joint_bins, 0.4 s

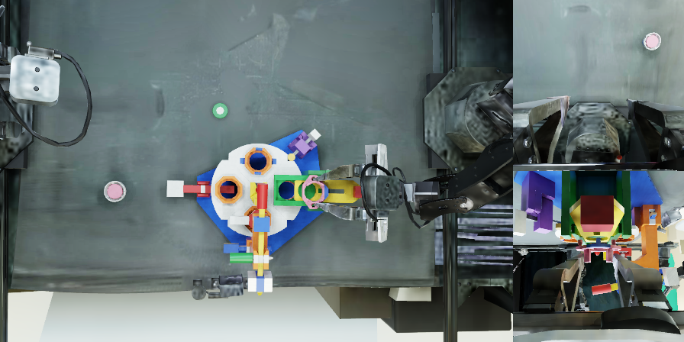R joints 44 -13 61 -102 39 132, -136 -148 122, 0 87 -50, -100 1 1, 37. L joints -3 -38 31 -1 89 -4, -10 292 249, -1 -11 -99, -100 0 1, 59. Camera -122 0 852, 3 -6 -100, 0 -100 6

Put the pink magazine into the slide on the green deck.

127 136 130 116 130 143 0 130 128 128 127 128 129 239
